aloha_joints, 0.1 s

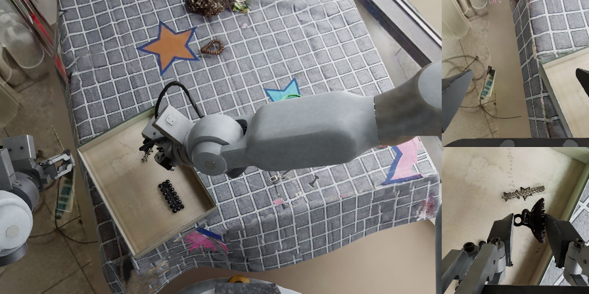R joints 24 80 -85 97 110 -27 31, 415 183 71, 26 43 -87, 86 -51 0, 31. L joints 8 10 57 -132 -103 7 -43, 378 415 133, 63 14 -77, 23 -97 0, 98. Camera 107 43 966, 34 1 -94, 3 -100 0
[0.146, 0.174, 0.997, -2.300, -1.804, 0.123, -0.745, 0.99, 0.422, 1.402, -1.492, 1.689, 1.926, -0.479, 0.536, 0.32]

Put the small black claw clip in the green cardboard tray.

[0.146, 0.174, 0.997, -2.300, -1.804, 0.123, -0.745, 1.00, 0.351, 1.446, -1.542, 1.668, 1.850, -0.431, 0.526, 0.00]
